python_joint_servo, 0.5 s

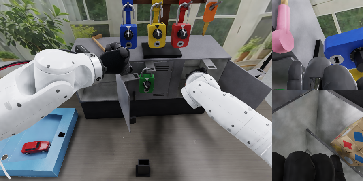R joints -46 -53 38 -86 -83 19 53, 617 -286 209, 17 -32 -93, -92 28 -26, 65, tips -57 -116 201, -42 -188 201, -16 -120 109, -5 -119 103, 9 -115 89. L joints 41 -47 -42 -116 121 -39 -7, 544 68 392, 80 37 -46, 45 -89 5, 47, tips -46 144 180, -28 194 180, -9 140 101, 4 137 77, 16 137 66. Camera 78 -9 697, 73 0 -69, 0 -100 0
right.servo_j([-0.796, -0.919, 0.661, -1.500, -1.449, 0.325, 0.917])
right.gripper.move(0.065)
right.move_thumb(-0.057, -0.116, 0.201)
right.move_index(-0.042, -0.188, 0.201)
right.move_middle(-0.016, -0.120, 0.109)
right.move_ring(-0.005, -0.119, 0.103)
right.move_little(0.009, -0.115, 0.089)
left.servo_j([0.722, -0.817, -0.728, -2.024, 2.116, -0.672, -0.121])
left.gripper.move(0.047)
left.move_thumb(-0.046, 0.144, 0.180)
left.move_index(-0.028, 0.194, 0.180)
left.move_middle(-0.009, 0.140, 0.101)
left.move_ring(0.004, 0.137, 0.077)
left.move_little(0.016, 0.137, 0.066)

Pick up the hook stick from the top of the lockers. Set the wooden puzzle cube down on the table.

right.servo_j([-0.752, -1.001, 0.649, -1.339, -1.448, 0.303, 0.843])
right.gripper.move(0.066)
left.servo_j([0.676, -0.860, -0.683, -1.871, 2.175, -0.611, -0.041])
left.gripper.move(0.022)
left.move_thumb(-0.036, 0.152, 0.179)
left.move_index(-0.020, 0.182, 0.176)
